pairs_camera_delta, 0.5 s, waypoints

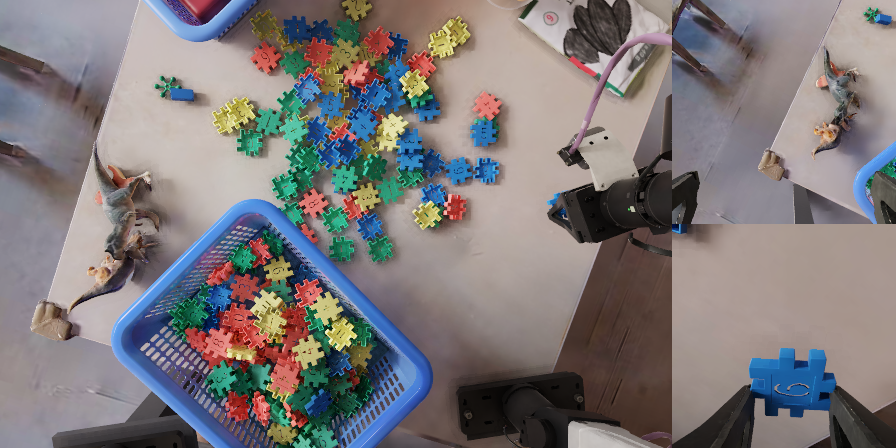R 333 -19 505, -6 4 100, 94 -33 7, 37. L -382 110 222, -11 -53 84, 99 -11 6, 90. Camera 550, 6 6 -100

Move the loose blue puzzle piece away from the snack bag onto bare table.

R: position x=+6 y=+112 z=+28 rotation rx=+3.1 ry=+0.4 rz=-0.4 grip=-10
